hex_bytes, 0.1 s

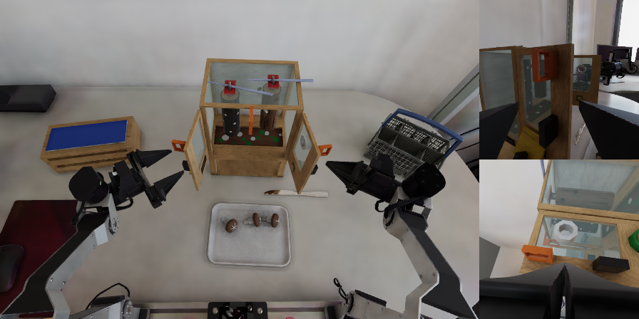R 232 552 324, -87 2 49, 7 99 8, 0. L -163 561 332, 84 -2 55, 55 2 -83, 73. Camera 848, 1 85 52, 100 -1 0

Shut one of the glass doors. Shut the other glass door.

8158167FF81580B82FFFF8067DD7F97CD8037F426C
